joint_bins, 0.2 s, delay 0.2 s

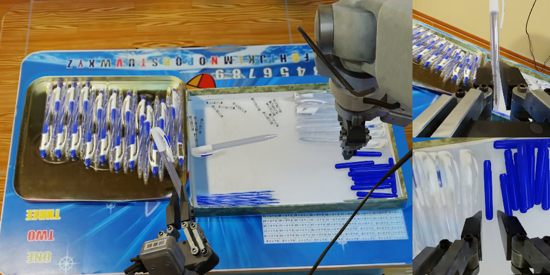R joints 40 73 -118 59 -125 21 53, 603 -241 14, 0 -9 -100, -100 4 0, 18. L joints 53 -69 34 -104 -29 -21 -66, 492 14 97, 100 5 -7, 7 -91 40, 9. Camera 88 -18 916, 51 0 -86, -1 -100 0

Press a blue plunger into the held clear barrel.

128 128 128 128 127 127 128 0 128 128 128 128 128 128 128 0
